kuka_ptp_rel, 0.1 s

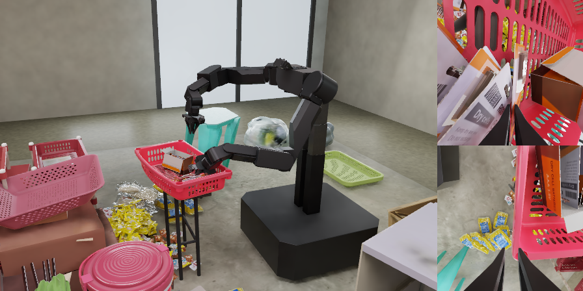R joints -83 39 94 -77 -57 59 62, 492 -215 153, 11 -2 -99, 97 21 11, 15. L joints 31 -3 -18 72 58 31 -65, 541 46 31, 33 -62 -71, 23 -68 70, 5. Camera 1013 1695 797, -31 -89 -34, -94 33 0

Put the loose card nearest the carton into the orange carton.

R: GRIP(16.1)
L: PTP_REL {A1 0.15, A2 0.01, A3 -0.03, A4 -0.03, A5 -0.02, A6 0.00, A7 -0.15}
L: GRIP(0.0)
